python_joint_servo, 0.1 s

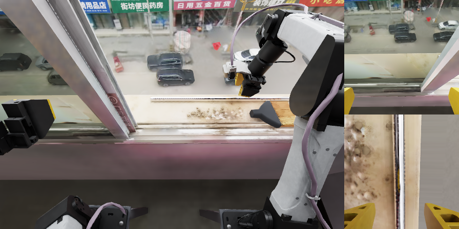R joints -6 134 115 -77 -13 -97, 432 -234 62, -9 24 -97, 100 2 -9, 47. L joints 41 39 65 -67 32 26, 187 277 317, 83 2 -56, 2 -100 0, 94. Camera 47 5 548, 48 2 -88, 2 -100 -1
right.servo_j([-0.100, 2.347, 2.012, -1.352, -0.223, -1.686])
right.gripper.move(0.047)
left.servo_j([0.719, 0.683, 1.128, -1.178, 0.565, 0.445])
left.gripper.move(0.094)

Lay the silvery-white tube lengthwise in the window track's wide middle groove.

right.servo_j([-0.091, 2.334, 1.957, -1.288, -0.226, -1.670])
